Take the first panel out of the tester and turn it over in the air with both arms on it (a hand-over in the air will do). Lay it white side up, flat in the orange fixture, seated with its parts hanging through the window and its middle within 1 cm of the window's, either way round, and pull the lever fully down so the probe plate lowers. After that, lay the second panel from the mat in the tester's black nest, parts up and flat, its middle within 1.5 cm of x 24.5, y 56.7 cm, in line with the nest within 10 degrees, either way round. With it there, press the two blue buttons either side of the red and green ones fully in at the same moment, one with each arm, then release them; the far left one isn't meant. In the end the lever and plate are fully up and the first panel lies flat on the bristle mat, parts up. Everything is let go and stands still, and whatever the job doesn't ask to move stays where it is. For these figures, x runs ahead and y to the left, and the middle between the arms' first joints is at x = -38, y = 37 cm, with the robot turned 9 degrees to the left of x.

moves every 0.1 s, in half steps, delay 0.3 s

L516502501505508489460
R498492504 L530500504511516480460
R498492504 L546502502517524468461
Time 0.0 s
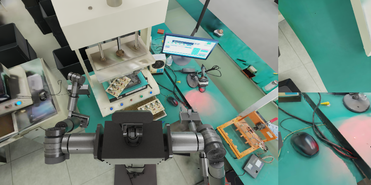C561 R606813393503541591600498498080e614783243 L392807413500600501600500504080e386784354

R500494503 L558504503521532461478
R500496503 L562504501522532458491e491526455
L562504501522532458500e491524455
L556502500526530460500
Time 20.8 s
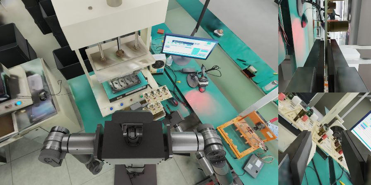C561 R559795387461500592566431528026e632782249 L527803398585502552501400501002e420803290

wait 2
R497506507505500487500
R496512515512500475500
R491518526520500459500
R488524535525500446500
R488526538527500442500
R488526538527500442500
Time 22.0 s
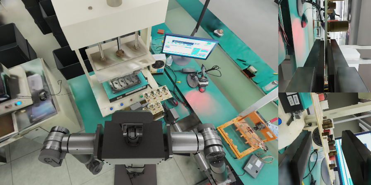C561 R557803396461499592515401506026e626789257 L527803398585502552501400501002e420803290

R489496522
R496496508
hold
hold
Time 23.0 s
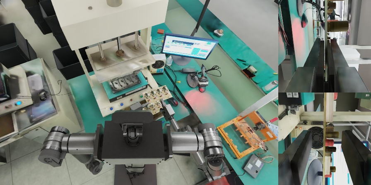C561 R554804405461498592501400498017e624794265 L527803398585502552501400501002e420803290

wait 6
L500500500500500500525
L500500500500500500525
L500500500500500500512
hold
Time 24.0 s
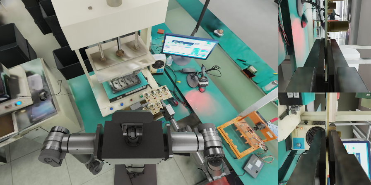C561 R554805405461499592501400499002e624794265 L527803398585501552501400501008e420803290

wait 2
L474500484
L447500466
L415518459509494513500
L395530462521488527500e413498432
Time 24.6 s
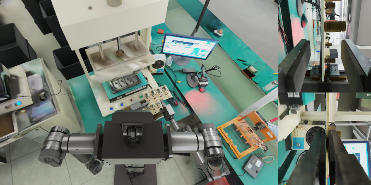C561 R554805405461499592500400499002e624794265 L527802398585501552501400500026e419803288

R520500493499506513499 L398542474530484535500e428492433
R538500485500510527499 L412548483537482542500
R565504474495518545499 L415544494537480542500
R583506468494524553499 L414542492536480543500
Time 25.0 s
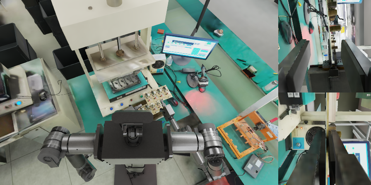C561 R554804405461498592502400498002e622794264 L509805392581505558514402489026e408803278

R588508465493526556499 L411538492536480543500
R587508463494524558499 L411532492537480542500
R587506463494524558499 L413528491537480542500
R588506465494524558499 L411526489536480543500
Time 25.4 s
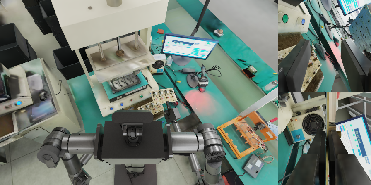C561 R567804400475489596534406498002e608790252 L491813391569510572547418467026e402799265

R585506465496524557499 L410522487536480543500
R585506465496524557499 L409518486538480544500
R584504463496524557499 L412516483538480544500
R584502463496524557499 L413514481537478542500e513480466
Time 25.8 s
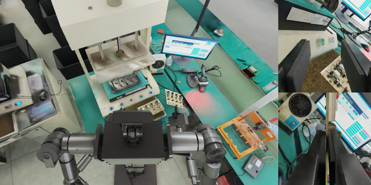C561 R585805393498487599570429492002e597784242 L472816391553507584575449457026e399795254

R583504458499524557499 L431510482529482534500e516484474
R584504456502524555499 L448508485521488527500
R581506448508524553499 L473504492510494515500
R578506445512524552499 L493504497
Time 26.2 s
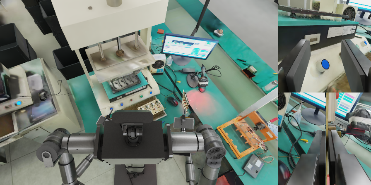C561 R600805386518492598589459481002e590780237 L455818388541496591590485459026e398791248

R576512437517526552499
R572512432520528549499
R567514428523528547499
R565512425528528546499
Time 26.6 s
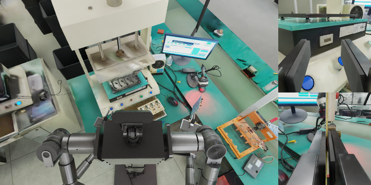C561 R619805375539498592592505461002e585773231 L449819386536492593593499464026e399790246

R562514422530530543499
R561516420532532541499
R560516421532530541499
R560514421530530543499e491482487
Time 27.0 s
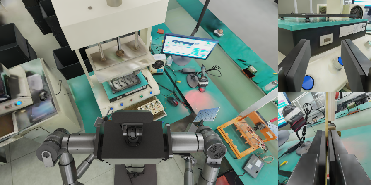C561 R633806360558497581573545449002e580769229 L449819386536493593593499464026e399790246

R558514420530530543499
R557512421532530541499
R560512421532530541499
R560512421532530541499
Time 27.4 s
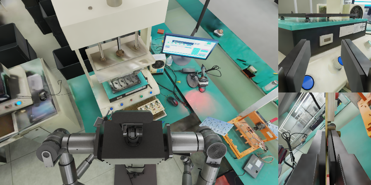C561 R647810343576502565541576449002e576765227 L449819386536493593593499464026e399790246

R564514428533530540499e511482485
R567516436535528539499e525486483
R563518471532516529499
R559518493528508519499
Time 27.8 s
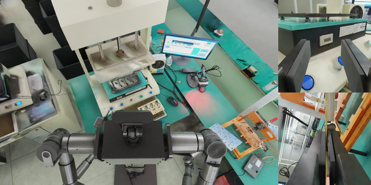C561 R660813327587515548503594466002e574761225 L449819386536493593593499464026e399790246

R534510503516502508499
R511500502
hold
hold
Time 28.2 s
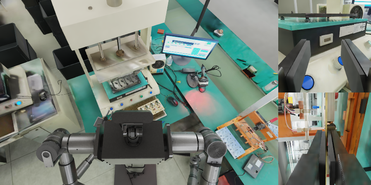C561 R672816320588522542481597488002e579761223 L449819386536493593593499464026e399790246

hold
R524506513
R546512524
R567516536
R578518541503500498499
R574518539
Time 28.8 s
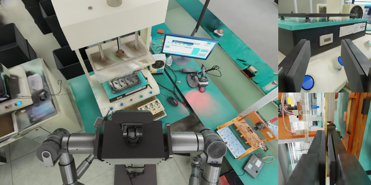C561 R675817322588522542480597489002e582763224 L449819386536493593593499464026e399790246

R564520536
R541518523
R522514514
R509508506
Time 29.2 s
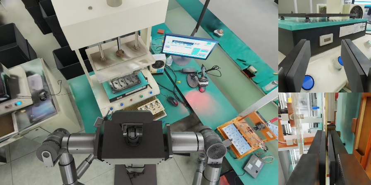C561 R690821329588521542481598491002e590773231 L449819386536493593593499464026e399790246

R504500502
hold
hold
R500500500500498500521
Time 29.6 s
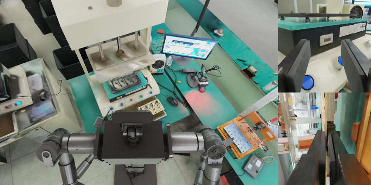C561 R694824331588521542481598491002e594776234 L449819386536493593593499464026e399790246

R500500500500498500521
R500500500500500500509
hold
hold
hold
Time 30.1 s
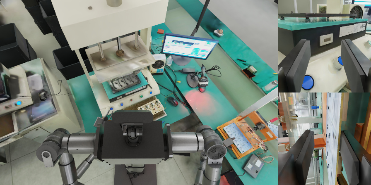C561 R694824331588521543482598491022e594776233 L449819386536493593593499464026e399790246

R501504502495500511500
R504508502489500522500
R494502495494502519500
R481498491500502510500
R467496484494498502500
